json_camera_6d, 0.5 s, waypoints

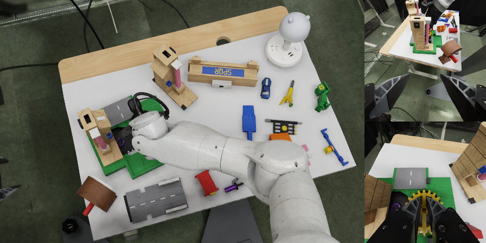R -122 2 1211, -22 -14 97, 90 -42 14, 8. L -432 133 1019, 55 -4 84, 49 82 -28, 69. Camera 1230, 0 -32 -95
{"right": {"position": [-0.122, 0.002, 1.211], "rotation": [-0.386, -0.897, -0.216, 0.896, -0.420, 0.142], "gripper": 0.008}, "left": {"position": [-0.432, 0.133, 1.019], "rotation": [0.677, -0.566, -0.470, 0.491, 0.823, -0.284], "gripper": 0.069}}

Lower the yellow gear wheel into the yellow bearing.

{"right": {"position": [-0.123, 0.008, 1.224], "rotation": [-0.389, -0.895, -0.217, 0.895, -0.423, 0.141], "gripper": 0.000}, "left": {"position": [-0.432, 0.133, 1.019], "rotation": [0.677, -0.566, -0.470, 0.491, 0.823, -0.284], "gripper": 0.070}}
